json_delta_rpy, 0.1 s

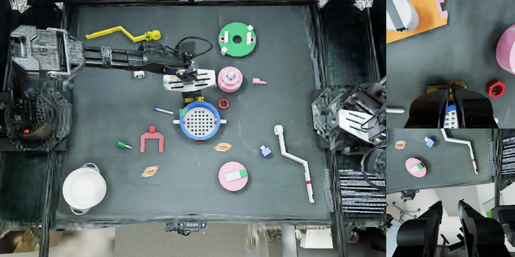R -136 -334 270, -27 26 -93, -29 -94 -18, 21. L 78 -11 33, 1 -19 -98, 3 -98 19, 0. Camera -264 -1 990, 24 0 -97, -1 -100 0

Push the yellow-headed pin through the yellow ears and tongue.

{"right": {"rotation": {"roll": 0.1, "pitch": 0.3, "yaw": 0.0}, "grip": 0.31}, "left": {"position": {"x": -0.2, "y": 0.0, "z": 0.4}, "grip": 0.61}}
